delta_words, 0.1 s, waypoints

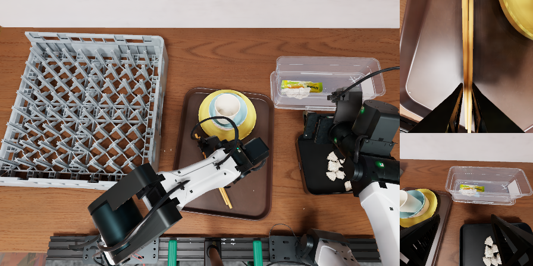R 314 609 266, -2 66 75, 100 0 2, 90. L 40 764 149, -14 98 14, 92 8 38, 13. Camera 791, 0 94 34, 100 1 0

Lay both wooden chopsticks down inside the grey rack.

R down 1 near 1 cw 1 open 1 L left 4 up 65 near 8 tipaway 2 tipright 3 close 13
